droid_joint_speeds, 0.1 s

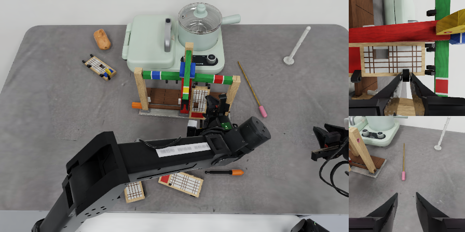R joints -39 44 44 -44 -44 -33, 246 -349 201, 80 19 -57, 24 -97 0, 26. L joints -66 128 95 -11 -71 -129, 364 -96 141, 95 19 -25, 26 -3 97, 10. Camera -2 -1 702, 49 1 -87, 1 -100 0

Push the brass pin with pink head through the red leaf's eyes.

[0.00, 0.00, 0.00, 0.00, 0.00, 0.00, 0.71, -0.02, 0.02, 0.02, -0.03, -0.02, -0.02, 1.00]
